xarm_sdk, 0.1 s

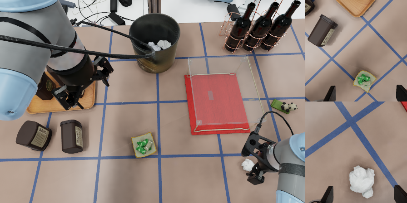R 270 -341 46, 1 0 -100, 82 -58 1, 88. L 424 173 336, 0 0 -100, 72 -70 0, 87. Camera 183 1 804, 42 3 -91, -1 -100 -4
right.set_servo_cartesian([269.8, -341.0, 45.9, 179.6, -0.2, 54.8])
right.set_gripper_position(850)
left.set_servo_cartesian([424.3, 173.4, 335.7, 179.8, 0.2, 46.0])
left.set_gripper_position(844)

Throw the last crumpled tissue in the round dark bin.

right.set_servo_cartesian([269.5, -340.9, 22.4, 179.7, -0.2, 54.8])
left.set_servo_cartesian([424.4, 173.5, 335.7, 179.8, 0.2, 46.0])
left.set_gripper_position(850)
